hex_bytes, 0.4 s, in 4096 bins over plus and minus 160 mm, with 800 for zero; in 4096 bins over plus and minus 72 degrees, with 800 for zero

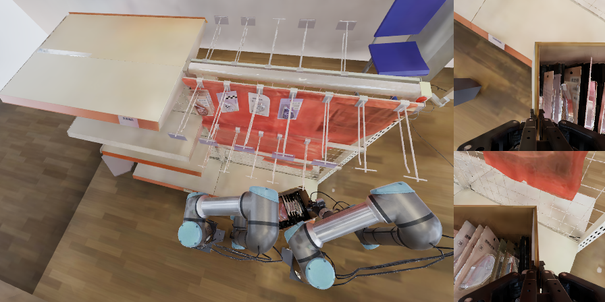R 411 1431 216, -16 84 52, 96 1 28, 6. L 31 1430 118, -1 100 3, 96 0 29, 6. Camera 1763, -11 91 41, 99 12 0

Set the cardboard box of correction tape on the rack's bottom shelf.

7E189583A7CD7FD841FF68F189A84C7F47F9845FFF
